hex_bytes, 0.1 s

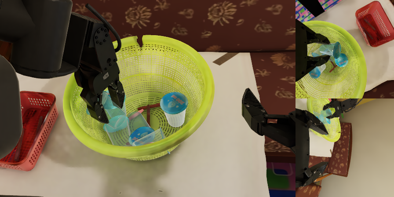R 176 413 351, -16 28 95, 99 -1 17, 108. L -158 569 430, 0 100 -1, 59 1 81, 45. Camera 698, -9 77 63, 99 12 0

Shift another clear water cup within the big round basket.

8008008008008008000007FE7FD822800800800FED
